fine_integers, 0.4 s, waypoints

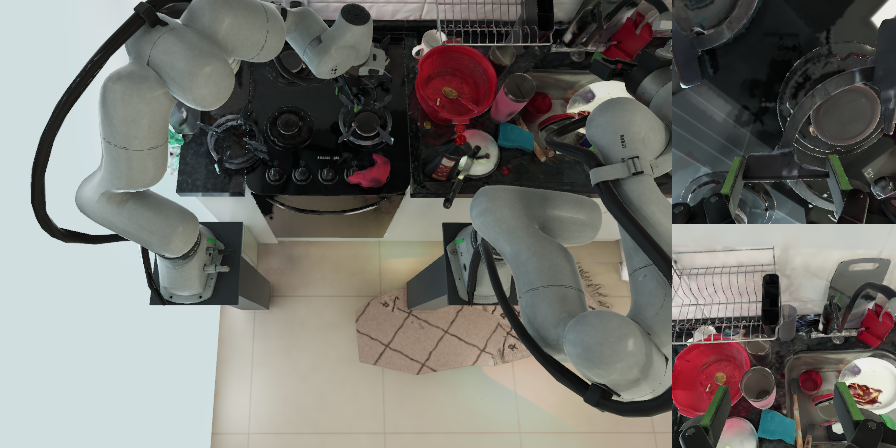R 352 -612 439, 84 0 -55, 0 -100 -1, 90. L 453 -38 94, -3 1 -100, -72 -69 1, 74. Camera -249 9 1227, 27 -1 -96, 0 -100 1
35183,-61214,43872,-27579,99,-14883,9036,45269,-3820,9421,-28864,12356,438,7443

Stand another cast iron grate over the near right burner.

35183,-61211,43872,-27579,98,-14883,9040,46513,-4720,5174,-29058,11941,90,3370
